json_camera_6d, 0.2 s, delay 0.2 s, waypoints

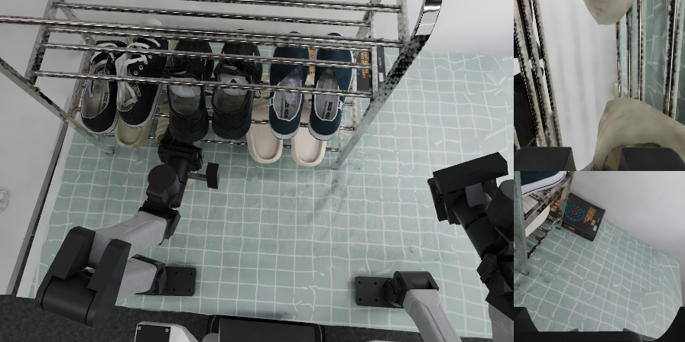R 379 33 653, 6 -60 80, 89 -33 -32, 49. L -213 -107 842, 16 -89 43, -8 42 90, 8. Camera 915, 0 -30 -96
{"right": {"position": [0.379, 0.033, 0.653], "rotation": [-0.454, -0.730, -0.511, 0.889, -0.329, -0.319], "gripper": 0.049}, "left": {"position": [-0.213, -0.107, 0.842], "rotation": [0.984, 0.176, 0.008, -0.084, 0.424, 0.902], "gripper": 0.008}}

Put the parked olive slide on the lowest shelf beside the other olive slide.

{"right": {"position": [0.378, 0.032, 0.653], "rotation": [-0.455, -0.732, -0.507, 0.888, -0.330, -0.320], "gripper": 0.048}, "left": {"position": [-0.211, -0.138, 0.851], "rotation": [0.976, 0.214, -0.024, -0.083, 0.476, 0.875], "gripper": 0.000}}
